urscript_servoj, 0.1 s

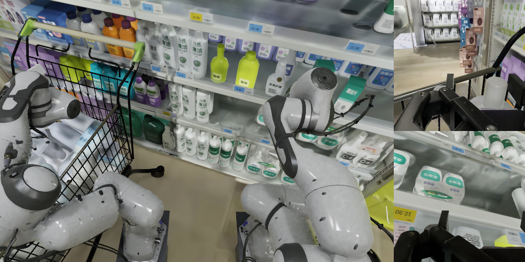R joints -4 -62 -6 -160 -2 126 -8, 351 -304 402, 47 -1 -88, 0 100 -1, 88. L joints -30 -42 68 -136 145 131 67, 422 754 461, 47 88 -9, 88 -48 -4, 72. Camera -311 16 1141, 60 1 -80, 2 -100 0
servoj([-0.0631, -1.0796, -0.1086, -2.7864, -0.0429, 2.1923, -0.1461]) # right
rq_move(1) # right
servoj([-0.5149, -0.7385, 1.1954, -2.3707, 2.5243, 2.2938, 1.1705]) # left
rq_move(48) # left

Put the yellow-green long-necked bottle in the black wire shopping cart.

servoj([-0.3793, -0.7902, 0.9840, -2.3695, 2.3187, 2.3510, 1.3508]) # left
rq_move(47) # left
